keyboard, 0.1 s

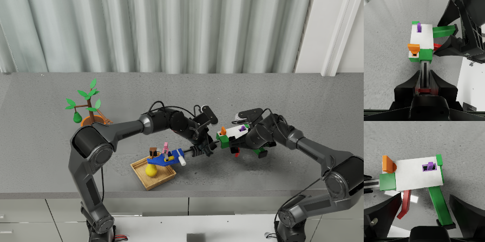R 219 975 883, -14 88 45, 97 3 26, 99. L 96 963 881, 58 78 25, 39 1 -92, 20. Camera 1065, 0 70 71, 100 0 0

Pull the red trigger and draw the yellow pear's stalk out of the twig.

R> d5 r3 s3 L> d5 s4 x20
